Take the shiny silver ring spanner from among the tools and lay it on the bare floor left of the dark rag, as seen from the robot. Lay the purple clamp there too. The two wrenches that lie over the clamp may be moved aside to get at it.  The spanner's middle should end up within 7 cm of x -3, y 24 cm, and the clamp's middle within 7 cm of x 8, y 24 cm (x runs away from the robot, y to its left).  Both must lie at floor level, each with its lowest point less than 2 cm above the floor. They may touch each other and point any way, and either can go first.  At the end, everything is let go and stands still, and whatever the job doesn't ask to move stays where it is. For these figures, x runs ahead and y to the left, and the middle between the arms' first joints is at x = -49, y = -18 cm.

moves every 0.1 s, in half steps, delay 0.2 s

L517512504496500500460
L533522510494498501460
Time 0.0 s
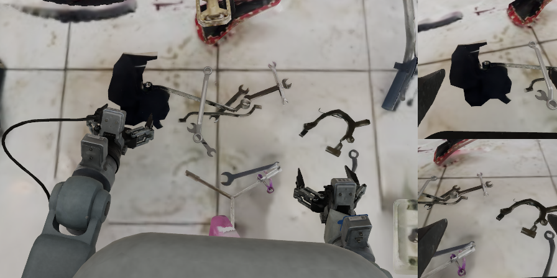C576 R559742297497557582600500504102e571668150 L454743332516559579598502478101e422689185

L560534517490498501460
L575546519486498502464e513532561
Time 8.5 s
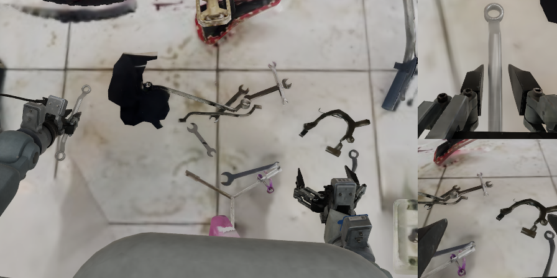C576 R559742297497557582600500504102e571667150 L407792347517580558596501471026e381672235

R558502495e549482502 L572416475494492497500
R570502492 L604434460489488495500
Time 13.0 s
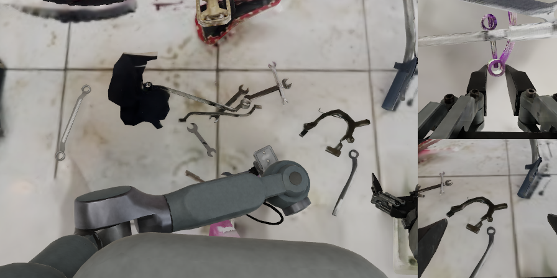C576 R599742294497557582600500504102e589658151 L539797291503599511590493542018e453696260

L504496498500500500482
L507492493493502493490
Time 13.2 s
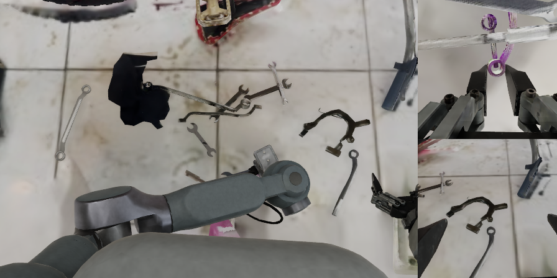C576 R599742294497557582600500504102e589658151 L539798291503599511590493543018e453696260

L512488486484500488490
L512482486478498482490
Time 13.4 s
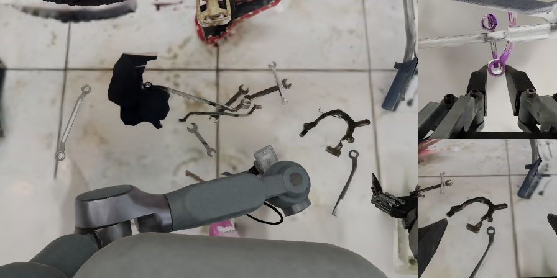C576 R599742294497557582600500504102e589658151 L539797290504600509591492542018e452696261

L518478484475500479490
L516480486484500488490
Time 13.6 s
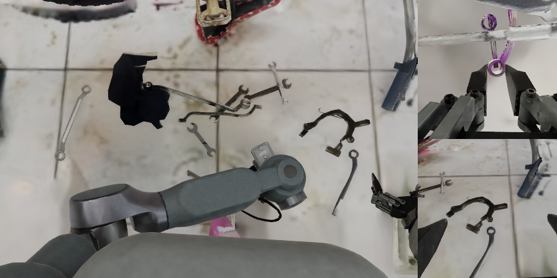C576 R599742294497557582600500504102e589658151 L540796288508600503590491543018e450696261

L520482482493498495490
L528474468502500500490e505494511
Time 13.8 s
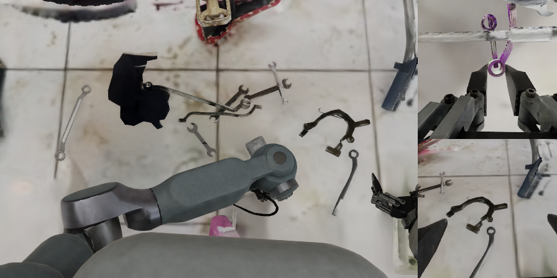C576 R599742294497557582600500504102e589658151 L541794287515599494589489544018e448696261

L530468464506500503490e510494515
L530452464511504507490
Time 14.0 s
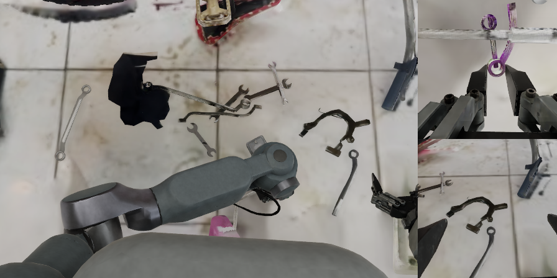C576 R599742294497557582600500504102e589658151 L543792284515599494589489545018e448696262

L529440470513502509490
L524460479508502503490
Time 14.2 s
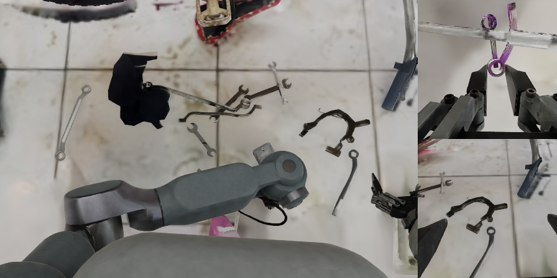C576 R599742294497557582600500504102e589658151 L545788281511599498589491544018e450695263

L515484490
Le497494510
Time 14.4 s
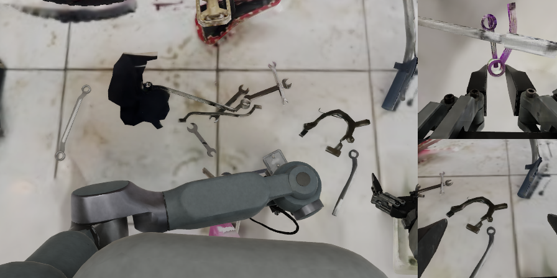C576 R599742294497557582600500504102e589658151 L549783279510599501590490543018e452695263

Le497494510
hold
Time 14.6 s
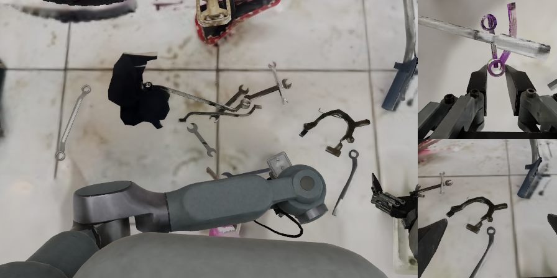C576 R599742294497557582600500504102e589658151 L548783278510599501590490543018e452695263

hold
hold
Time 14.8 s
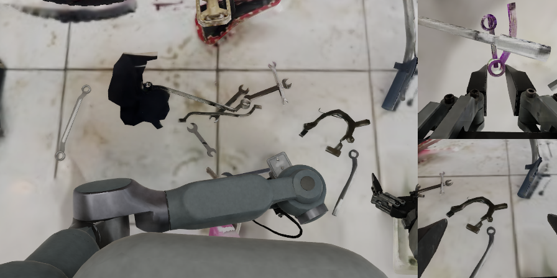C576 R599742294497557582600500504102e589658151 L548783279510599502590490543018e452695264

L502508500490502487490
L504516500481504476490
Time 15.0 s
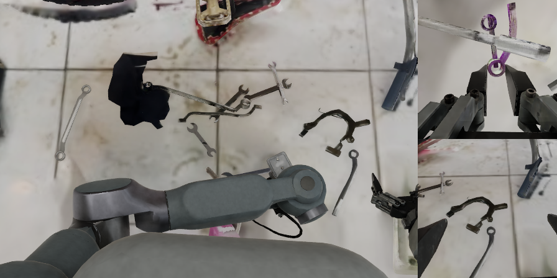C576 R599742294497557582600500504102e589658151 L548783279510599502590490543018e451695264

L497522506479502474490
L502520504479502472490
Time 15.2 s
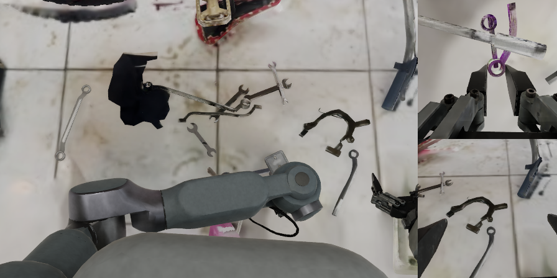C576 R599742294497557582600500504102e589658151 L549785278519598495590485542018e448695263

L500520502479502472490e460496505
L496518504479502472490e464494506
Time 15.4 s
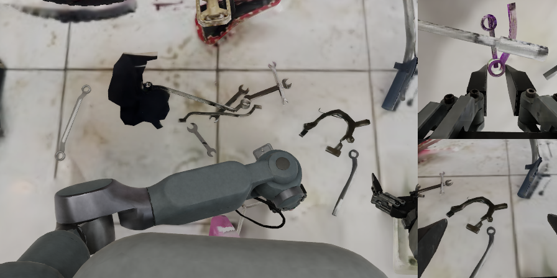C576 R599742294497557582600500504102e589658151 L550786278530594486588478541018e443695263

L496514504481504474490
L496510502481502476490
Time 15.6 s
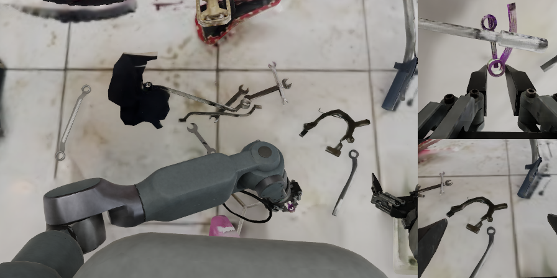C576 R599742293497557582600500504102e589658151 L551788277540589478586472542018e439695263

L499508490490500487490
L500508482
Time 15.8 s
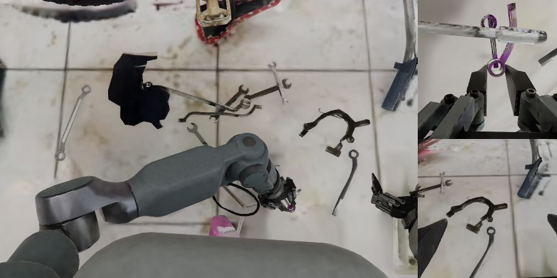C576 R599742293497557582600500504102e589658151 L551788277548583471584466542018e437695263

L510500467
L514496464
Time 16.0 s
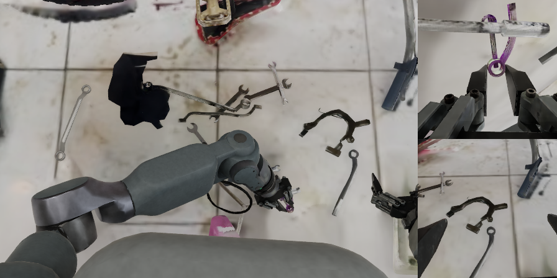C576 R599742293497557582600500504102e589658151 L550789276548583471584466544018e437695262

L512492464
L508490469e492498501
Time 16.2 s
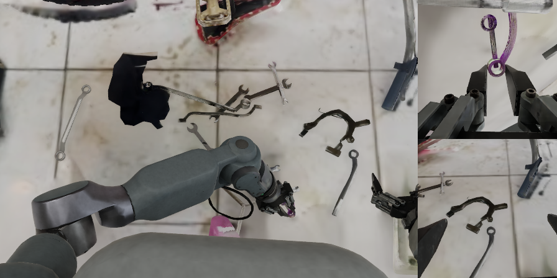C576 R599742293497557582600500504102e589658151 L551789272549583471583466543018e436695261

L503492477e493496507
L503478488
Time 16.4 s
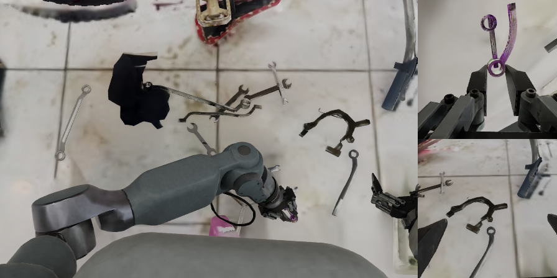C576 R599742293497557582600500504102e589658151 L552788269549582471583466544018e436696260

L505460489
L507468493
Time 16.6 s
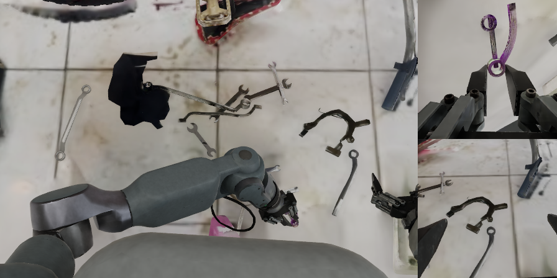C576 R599742293497557582600500504102e589658151 L552787268548583471583466544018e435695261

L506486499
hold
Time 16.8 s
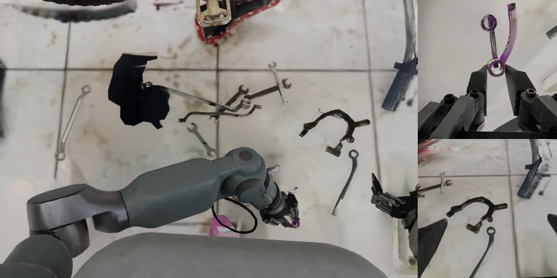C576 R599742293497557582600500504102e589658151 L553783266549582471584466543018e434695261

hold
hold
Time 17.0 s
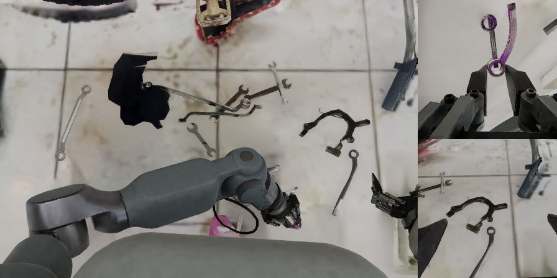C576 R599742293497557582600500504102e589658151 L553783266549582471583466543018e434695261

hold
hold
